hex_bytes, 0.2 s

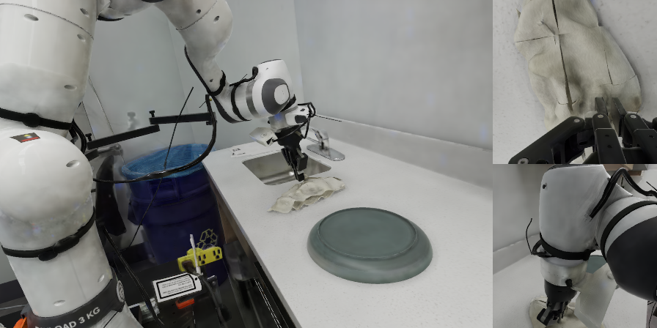R 107 345 846, 13 99 3, -30 1 95, 12. Camera 404, -5 31 95, 99 16 0

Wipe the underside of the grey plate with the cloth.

81480187D80581A802FFA
